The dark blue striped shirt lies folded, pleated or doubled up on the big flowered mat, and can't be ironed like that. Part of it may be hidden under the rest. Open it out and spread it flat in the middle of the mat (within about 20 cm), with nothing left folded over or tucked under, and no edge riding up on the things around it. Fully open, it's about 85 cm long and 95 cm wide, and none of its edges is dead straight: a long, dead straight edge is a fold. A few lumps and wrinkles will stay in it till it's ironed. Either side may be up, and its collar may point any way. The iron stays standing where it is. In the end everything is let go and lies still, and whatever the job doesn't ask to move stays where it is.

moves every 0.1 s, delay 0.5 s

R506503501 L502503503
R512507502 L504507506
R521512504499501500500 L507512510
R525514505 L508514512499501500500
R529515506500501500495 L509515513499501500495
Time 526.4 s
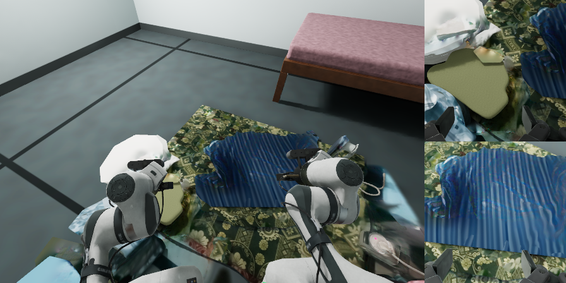C549 R580679359496587549600501507089e578633207 L438681349496588547600500509089e470635202

R530516506500501500495 L510515515500501500495
R530518506499501499494 L510516515500500500494
R530517507 L510517514
R530516507499501500500 L509517514499501500500
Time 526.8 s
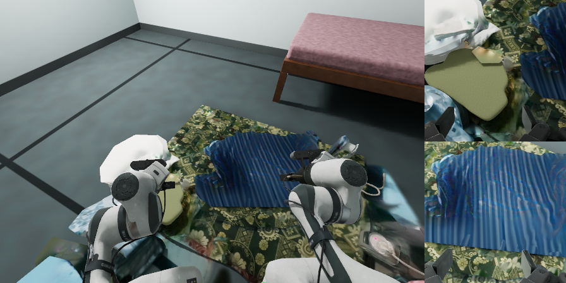C549 R587683361496587548600501506089e577631209 L440685352496588547600500509089e469632204

R530517505500502500500 L510517514
R530517506499502500495 L510517514500501499495
R530518506499501500495 L510517514500500500495
R530517506499501500494 L510517514499500500494
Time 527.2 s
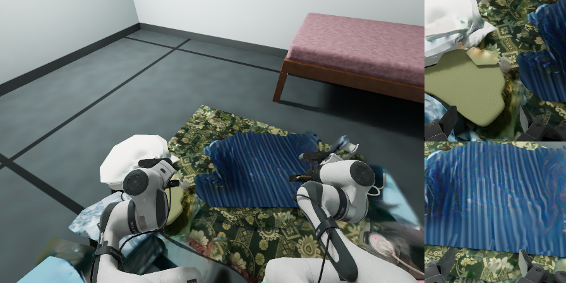C549 R599690363497588548600501504083e577626215 L443691357496589546600500508082e467627210

R530517507 L510517515
R528517506500501499500 L510517515500501499500
R529518506499501500500 L509518514
R529518507499501500495 L509518513499501500495
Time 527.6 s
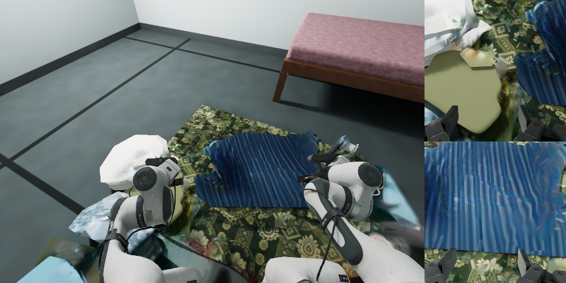C549 R612697366498589546600501502077e579620222 L447698363497589545600500507077e465621217

R529518507499501500495 L509518513499501500495
R529518507499501500493 L510517514499501500493
R528518506499502500500 L510518514
R529518507500502500495 L510518514500501500495
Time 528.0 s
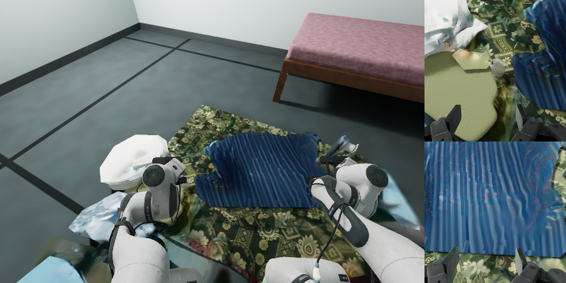C549 R623704368499589546600501500076e583614232 L450705368498590544600500506075e464615226

R528519507 L510518514
R528520506499501500495 L509519514499500500495
R528519506 L509519514
R528519507499502500494 L508519514499501500494
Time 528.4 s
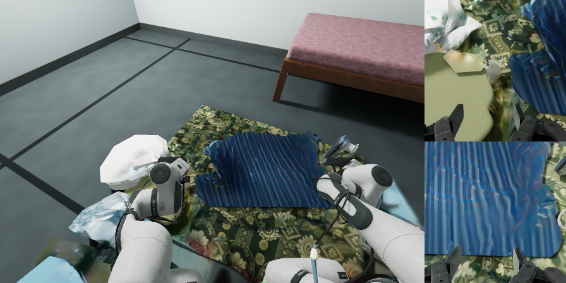C549 R635712370500590544600501497068e587610243 L454713374498590543600500505067e463611237

R528520507 L507520513
R528521506499501500494 L508520513499501500495
R528521506499502500500 L509520514
R525519506499502500494 L508520514499501500495
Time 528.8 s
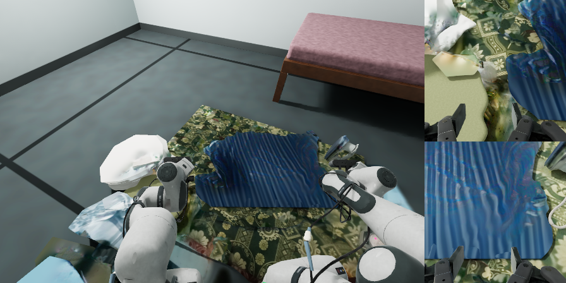C549 R647720373502590543600501495063e592608255 L458721379498591542600500504061e462608249

R517512505 L504512508
R515511504 L505512508
R514510501499501500500 L503506504
R518516503 L506514508500501500500
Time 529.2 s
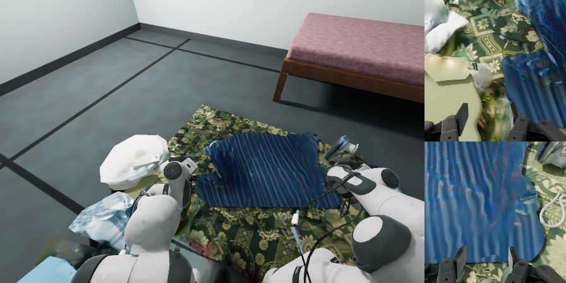C549 R658728375502591542600501492057e596607268 L461729384499591541600500502056e462607261

R523519505499502500500 L506518511
R527524505499502500493 L508523513499501500493
R528524504499502500493 L508524513499501500493
R526522505498503499491 L507522513499501500491
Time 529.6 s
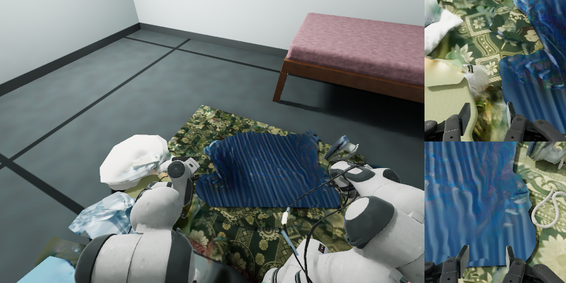C549 R664733377503591541600501491053e601609277 L463734387500592540600500501053e461607270

R525523506498503500500 L507522512499501500500
R524525506498502500493 L508524512499501500493
R526525505499502500500 L507524512499501500500
R516515503 L505514507
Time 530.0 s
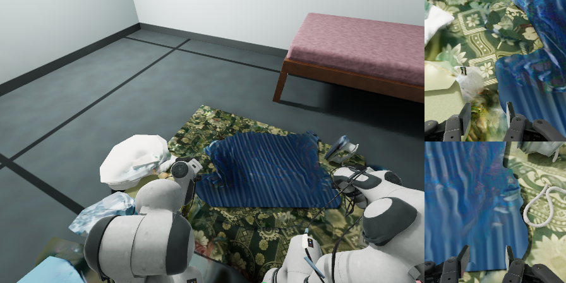C549 R674742378504592540599501488046e613615278 L465742392500592539600500500046e459609281

R512513504 L503513506
R512513503 L503513505
R515517503 L505517507
R510512502 L504511506
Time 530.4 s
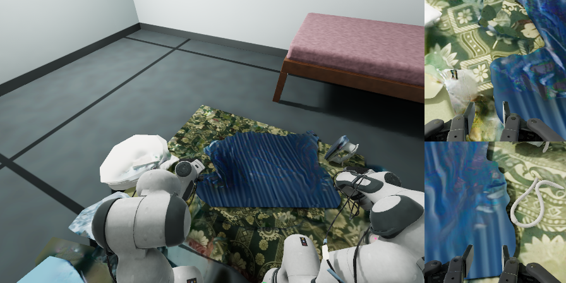C549 R684752380505593537599501485038e623622282 L468752396501593537600500498038e457613292

R507506502 L501506504
R506505502 L501507502
R507509502 L503509503
R506509501 L503509503
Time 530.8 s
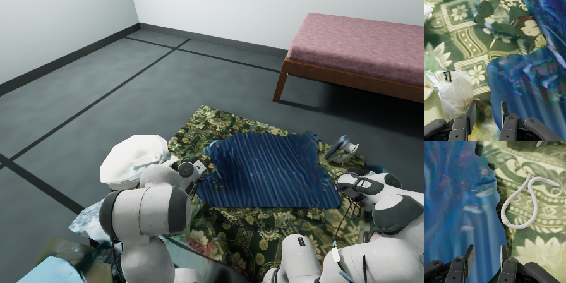C549 R688758382505593537599501484038e628627284 L470758398501593537600499498038e457616298

R505507501 L501506503
R505505502 L501506502
R505506502 L502507503
R505506502 L502506502
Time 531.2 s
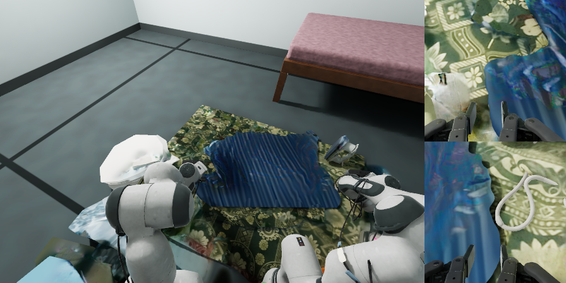C549 R691761382505593537599501484038e631630285 L470761399501593537600500498038e458618302

R503504501 L501503502
R502501501
hold
hold
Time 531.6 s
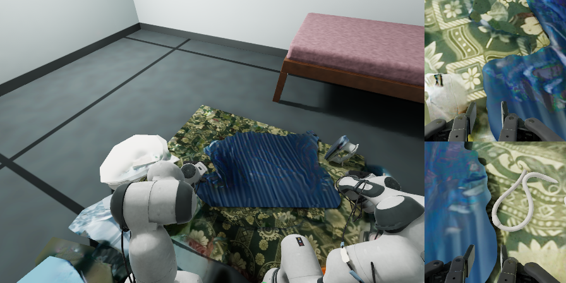C549 R693763383505593537599501484038e633633286 L471763400501593537600500498038e459619305

hold
hold
hold
hold
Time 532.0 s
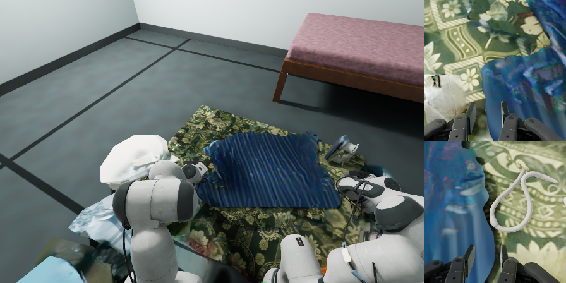C549 R693764383505593537599501484038e634634286 L471764401501593537600500498038e460620306

R502509500500498500500 L499509498500499500500
R503516500500497500500 L499517497500497500500
R503516500 L500515497
R503511501500498500500 L501511500
R501507501 L497507501
R501509500 L499510499
R501510499 L502510499
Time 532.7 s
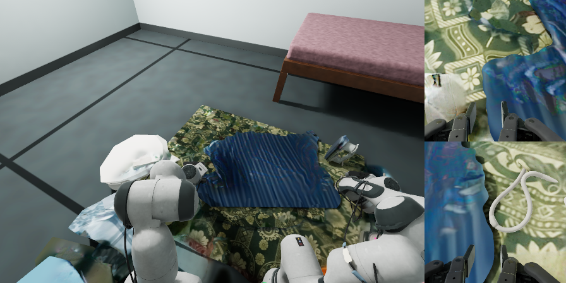C549 R694767383504593537599501486038e635635287 L470767400500593537600500500038e461621308

R501506500 L500506500500499500500
R501505501 L499505501
R501506501e505507497 L500506501
R501508500e506508496 L501507501
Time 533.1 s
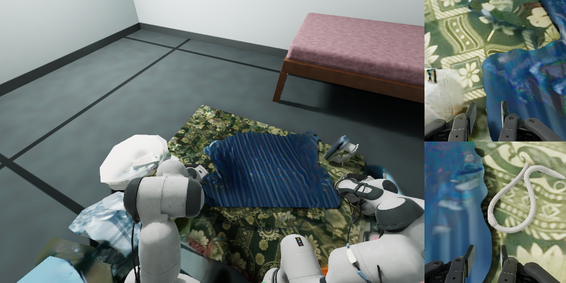C549 R694772383503593537599501488038e637639287 L471772399500593537600500500038e464624311

R500505500 L500505500
R500500501501500500462 L499501500500500500462
R499498502500499500462 L499499500500500500462
R500499500500500500465 L500499500500500500465
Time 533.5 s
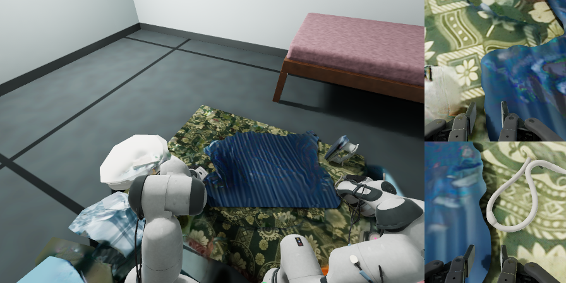C549 R694774383504593537599501488038e639641288 L471774399500593537600500501038e466626313

R500499499500500500474 L500499500500500500475
R501499499500500500484 L500499499500500501485
R503498499500500499490 L496500500500499501491
R503498499500500499490 L496500499500499501491
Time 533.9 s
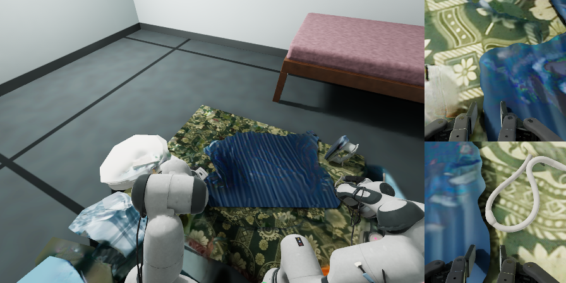C549 R694776383504593537599501488027e640643287 L471775400500593537600500501025e467627315

R502499499500500500490 L496500500500500500491
R502500499 L496500500
R503500499 L497500500
R503499500 L497500500
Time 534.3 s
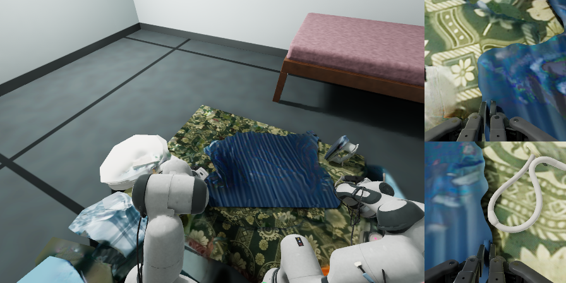C549 R694776383503593537599501489011e640642287 L472775400500593537600500501009e467627315

R504499500 L497500500
R503499500 L497500500
R503499500 L497500500
R503500500 L497500500
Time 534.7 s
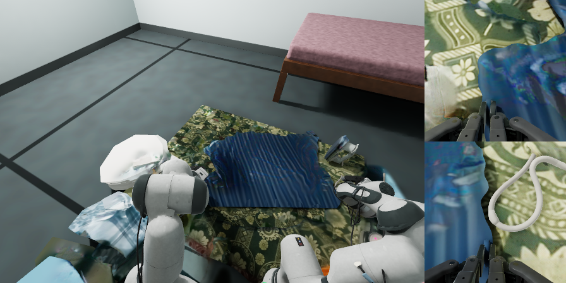C549 R694776383503593537599501489011e639642287 L471775400500593538600499501009e467627314

R503500500 L497500500
R503500500 L497500500
R503499500 L497500500
R504499500 L497500500
R503500500 L497500500
R503500500 L497500500
R503500500 L497500500
R503500500 L497500500
R503500500 L497500500
R504500500 L497500500
R502496501499501499491 L499497500498500501491
R500492501497501499491 L501494500496500501491
R499484502493501500491 L500488501492500501491
R499479502490501501491 L500484501490500501491
R499473502487500501491 L499478499487500501491
R500468502486500500491e486487509 L500475495485500500491
R499465500484500500491e488489506 L498471490484499500492
R497465499484499501491 L496470487485499500492
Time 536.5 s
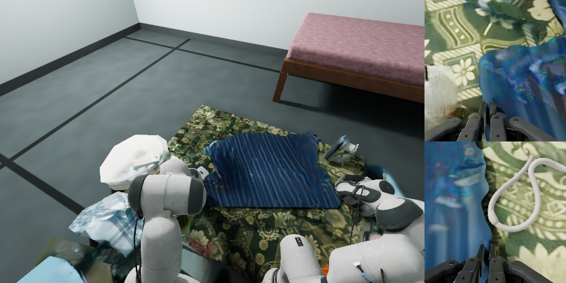C549 R694773383504594533599500489010e637639289 L471773400499595532600500502009e462625312

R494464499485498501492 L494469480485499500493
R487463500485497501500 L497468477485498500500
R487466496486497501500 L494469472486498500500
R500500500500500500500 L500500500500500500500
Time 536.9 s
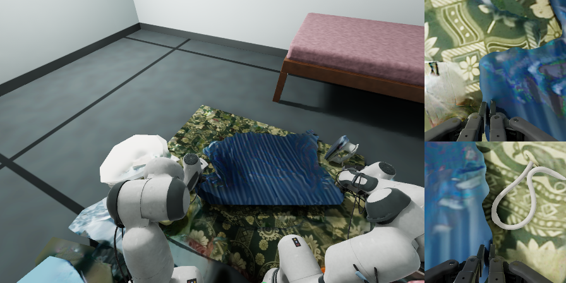C549 R693759383504599513599498489009e630633294 L470763398499599513600501503007e454620305

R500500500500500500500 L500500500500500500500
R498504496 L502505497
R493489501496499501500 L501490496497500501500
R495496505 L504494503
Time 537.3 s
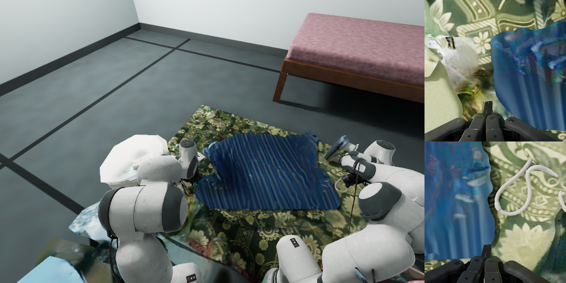C549 R690743383504600492600496494001e626629297 L466750388498600491600502505000e454616299

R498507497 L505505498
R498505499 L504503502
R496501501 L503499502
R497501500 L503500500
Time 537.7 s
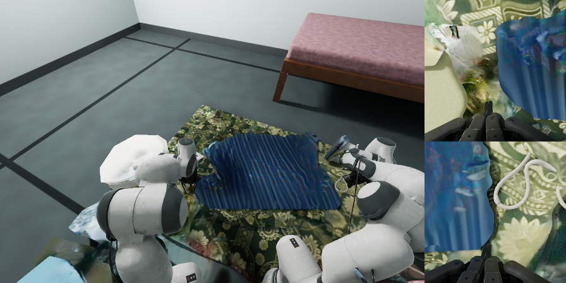C549 R690741383505600493600495494001e625629297 L465748389498600491600503505000e454615298

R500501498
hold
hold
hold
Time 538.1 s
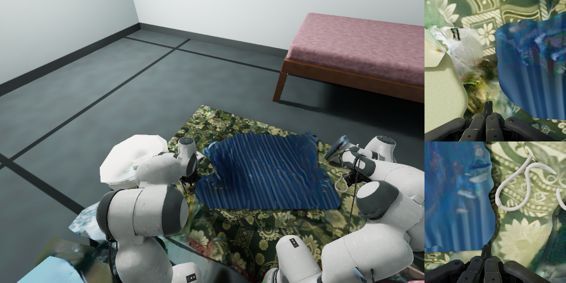C549 R690743383504600493600496494001e624629297 L465750388498600491600503505000e454615297

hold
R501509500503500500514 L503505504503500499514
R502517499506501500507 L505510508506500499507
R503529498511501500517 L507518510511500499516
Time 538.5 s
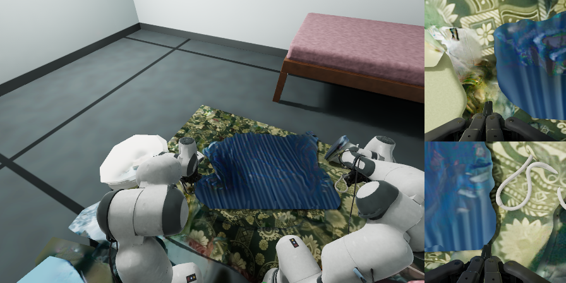C549 R690743382504600493600496494001e624629297 L466750388498600491600503505000e455615297

R503533498513501500508 L506522512513501500507
R503535499514501501522e519512478 L505525511514501499522
R502533499513501501513e521515478 L504525509513500499513
R503519500509501500512 L502516506508500500511
R501515500505500500510 L501514503505500500508
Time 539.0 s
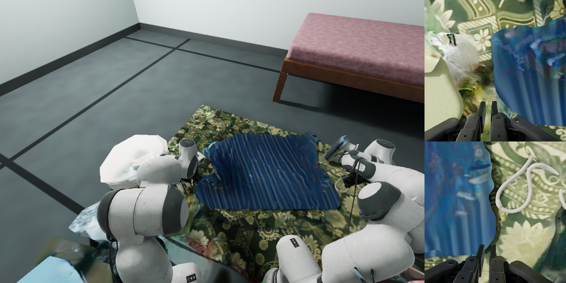C549 R691749382504600500600496492009e627630295 L468753391499600499600501505009e454616298

R498513503503500500506 L500512505504500500506
R501518501504500500505 L501517504504501500507
R503518499504501500500 L501516502503500500500
R502511500 L500509503
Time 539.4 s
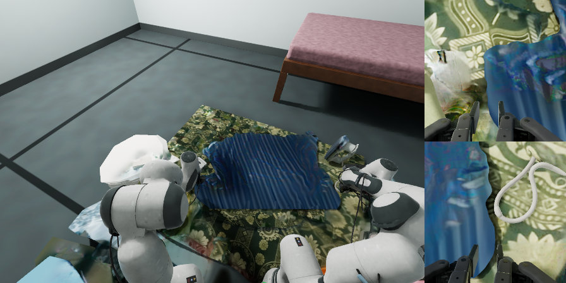C549 R692763381502598517600500490032e633634289 L470763394500599517600500505032e454618302

R501507501 L499506502
R501507501 L499508501
R502509501 L500508502
R502509500 L500508502
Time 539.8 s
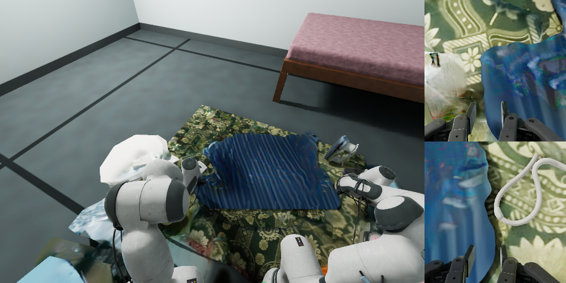C549 R692769381502598522599501490038e636637288 L470768395500598521600499504038e454620306

R502508500 L499507502
R501505501e505506497 L499505502
R502502501e504505496 L499502502
hold
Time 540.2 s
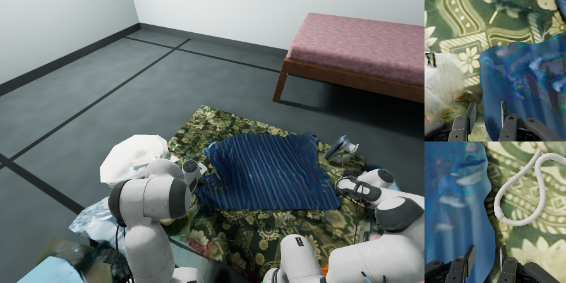C549 R692771381501598522600501490038e637639288 L470771395500598522600499505038e455622309

hold
hold
hold
hold
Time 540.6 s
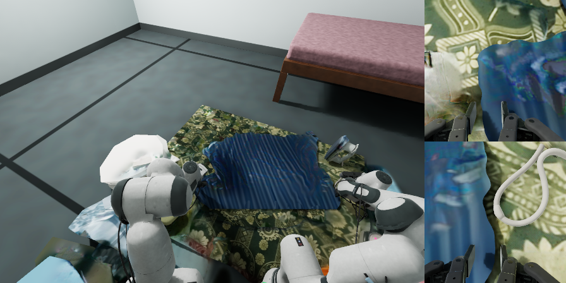C549 R692773381502598522599500490038e638641288 L470773396500598522600499505038e455623311

hold
hold
hold
R501503500 L499503500
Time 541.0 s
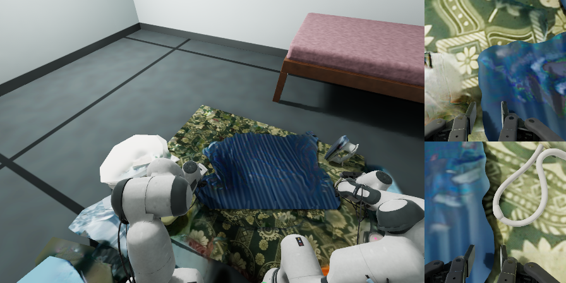C549 R692773381502598522599500490038e639641287 L470773396499598522600500505038e455623311

R501506500 L499506500
R501507500 L500507500
R501505501 L501506501
R501503501 L500504501
R501502501500500499463 L500502501501500500463
R501501500500500499463 L500501501500500500463
R501500500500500499465 L501500500500501500466
R500500500500500500475 L500500500500500500476
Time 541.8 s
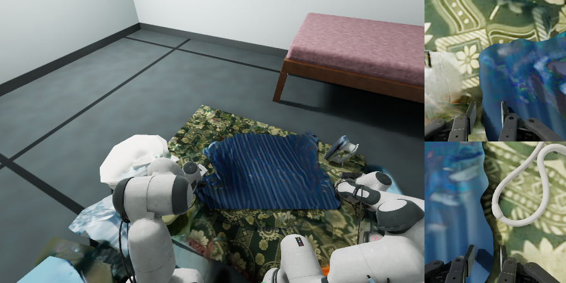C549 R692776381501598522599501490038e640642288 L470775396499598522600500505038e456624312

R500500500500500500485 L500500500500500499486
R501500500500500500490 L500501500500500500492
R501500500500500500490 L500501500500500500492
R501500500500500500491 L500501500500500500492
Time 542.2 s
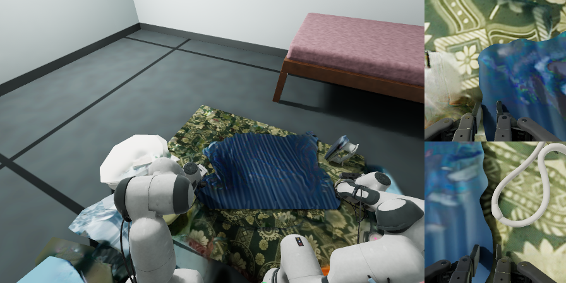C549 R692776381502598522599500490016e640643288 L470775396499598522600500504015e456625313

L499500500
hold
hold
hold
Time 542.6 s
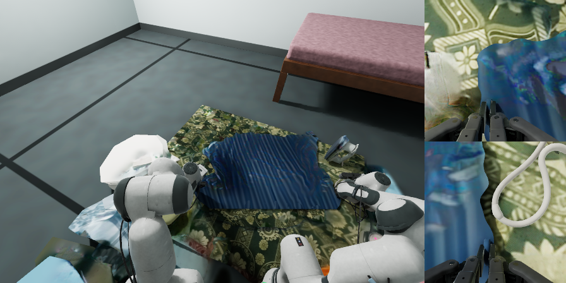C549 R692776381502598522600500490011e640643288 L470776396499598522600500504009e456625313

hold
hold
hold
hold
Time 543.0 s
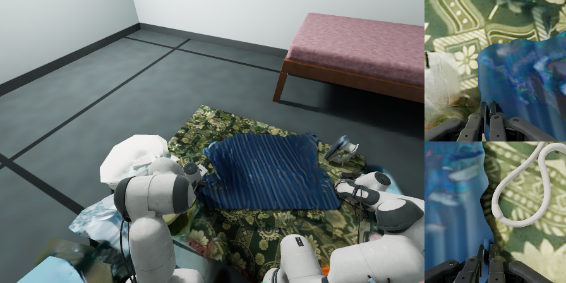C549 R692776381502598522600500490010e640643288 L470776396499598522600500504009e456625313

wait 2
R501499500 L500499500
hold
R500498500
L499498500
R500498500499500500491 L499498500499500500492
R500497499 L499498500
R500497499 L500498500
R501497499499500499491 L500498501499500500492
R500497499
R500497499498500500491e501500498 L499498501498500500492
R500498499e501501497
R501498500 L500498501
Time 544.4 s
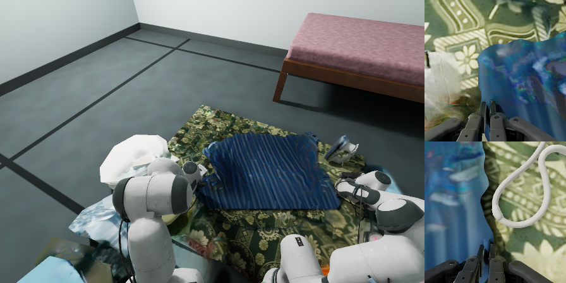C549 R692775382502598521600501490010e640643288 L470775396500598521600499504009e455624312

R501499500499501499491 L500498500
R501498500 L500498500499500501492
R500497500 L500498500
R501497499499500500491 L500498500
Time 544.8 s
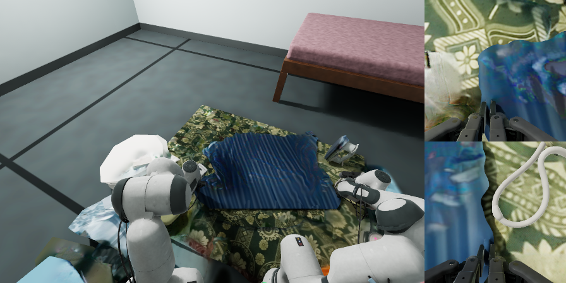C549 R692774382501598519600500491010e640642288 L470774396500598519600499504009e455624312

R501497499 L500498500499500500492
R500497499498500500491
R500497500 L499498501498500500492
R500497500 L499498501
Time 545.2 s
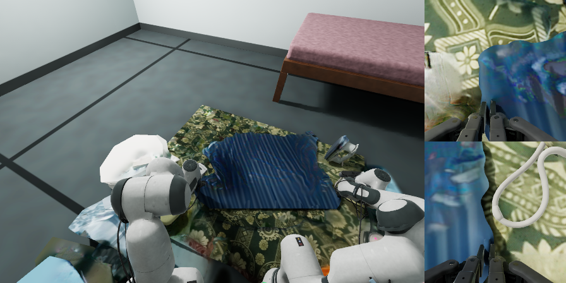C549 R692774382502598519600500490010e640642288 L470774396499598519600500504009e454624312

R500497499499500500491 L500498501
R500497499 L500498500499500500492
R501496499498500500491 L500498500
R500497499 L500497500
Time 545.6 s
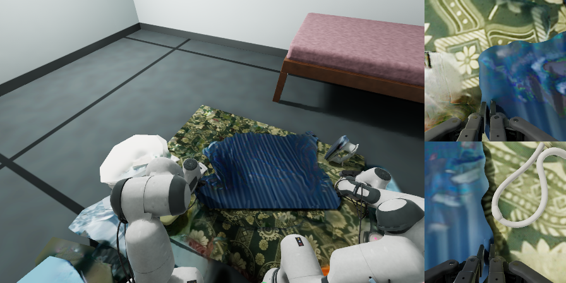C549 R692773382502598517600500491010e639642288 L470773396499598517600500504009e454624311

R500497499 L500498500499500500492
R500497499499501500491 L500498500
R500497499498501500491 L499497501498500500492
R500496499 L500497500
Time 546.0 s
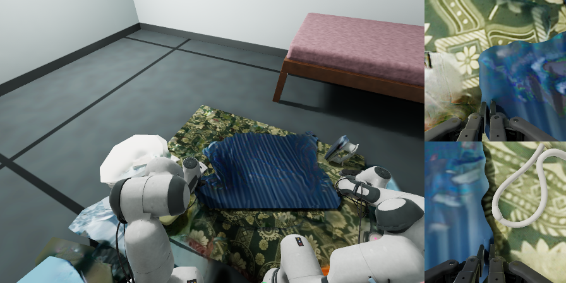C549 R692772382502599516600500491010e639642289 L470773396500599516600500504009e454624311

R500496500 L500497500
R500497499498500500491 L500498500499500501492
R500497499 L499498500
R500496500 L500497501498500500492
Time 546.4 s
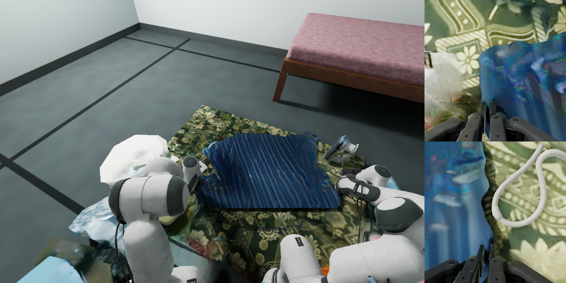C549 R692772382502599515600500490010e639641289 L470772396500599515600500504009e453623311

R500496499499500499491 L500497501
R500497498 L500497500
R500496499498500500491 L500497500499500501492
R500496499 L500497500
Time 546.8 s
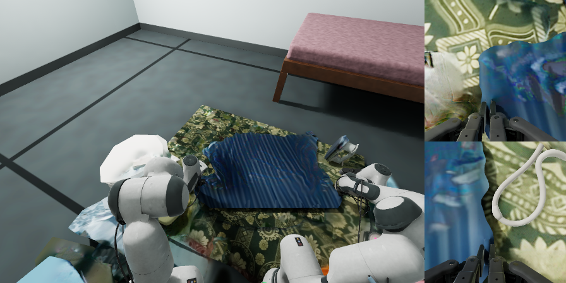C549 R692771382501599513600500491010e638641290 L470771396499599513600500504009e453623310

R500496500498501500491 L500497501498500500492
R500497499 L500498500
R500498499 L500498500
L500499500
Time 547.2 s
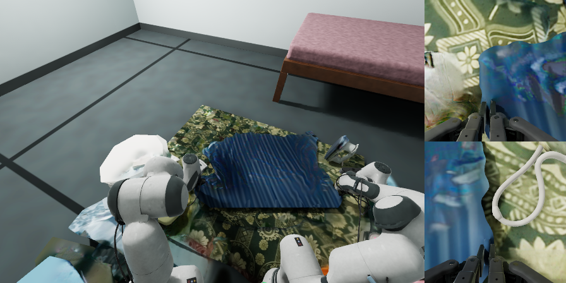C549 R692769382502599512600499491010e637640290 L470771396500599511600500504009e453623310

hold
hold
hold
hold
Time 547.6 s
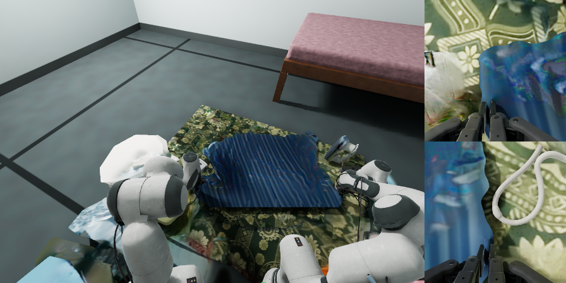C549 R692768382501599510600500490010e637640291 L470770396500600510600500504009e453623310

hold
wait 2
R500499500499500500491 L500499500499500501492
R500498500 L500498500
R500497500498500500491 L500497501499500500492
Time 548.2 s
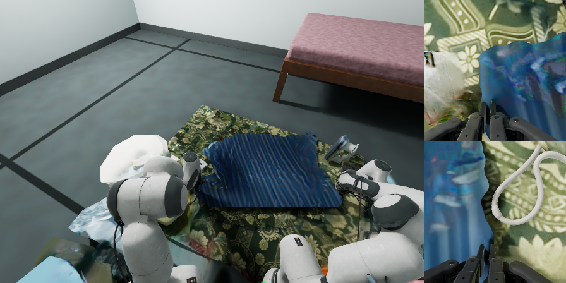C549 R692768382502599510599499490010e637639291 L470769396500600510600500504009e453622310

R500496500 L500498500499500500492
R500496500498500500491 L500497500498500500492
R501495500497500500491 L500496500497500500492
R501495500497499500491 L500495500497500500492
R501494500497499500491 L500496499497500500492
R501494499 L500496499
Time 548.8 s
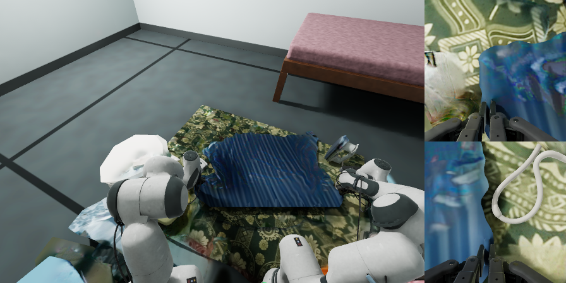C549 R692767382502600508599499490010e636639292 L470769396499600508600500504009e453622309

R500494499497500500491 L500495499498500500492
R500494500 L500495499497500500492
R500494500497500500491 L500495499497500500492
R501496500 L500496500
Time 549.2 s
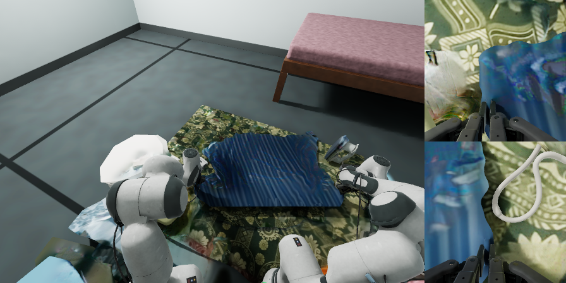C549 R692765382502600505599498490011e635638293 L470767396499600504600501504009e453622309

R501497500498499500491 L500497499498500499492
R501498500
hold
hold
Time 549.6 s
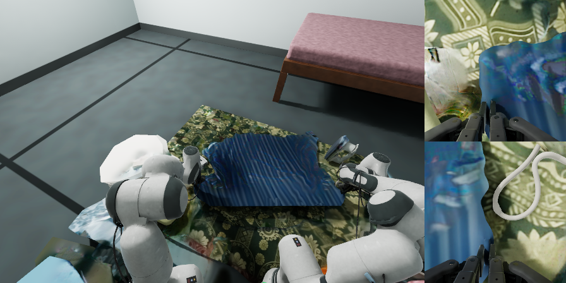C549 R692762382502600501599498490011e634637294 L470765396499600501600501504009e453622308

hold
hold
R500499499
R500498499499500500491 L500499500
